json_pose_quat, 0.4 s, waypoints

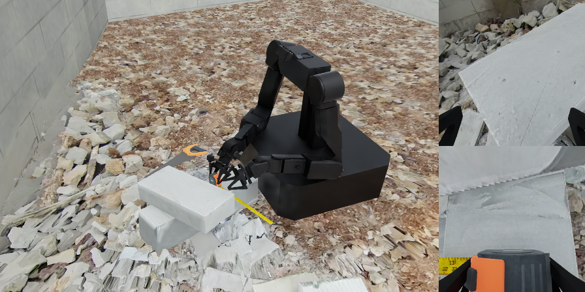R 435 48 181, 57 29 -77, 32 -94 -12, 60. L 441 238 309, 94 2 -35, -10 -95 -31, 99. Camera 891 1434 1375, -27 -78 -56, -95 33 0
{"right": {"position": [0.435, 0.048, 0.181], "rotation": [0.111, -0.931, -0.131, -0.321], "gripper": 0.060}, "left": {"position": [0.441, 0.238, 0.309], "rotation": [0.101, -0.812, 0.130, -0.560], "gripper": 0.099}}

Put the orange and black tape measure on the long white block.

{"right": {"position": [0.435, 0.045, 0.168], "rotation": [0.111, -0.934, -0.130, -0.315], "gripper": 0.019}}
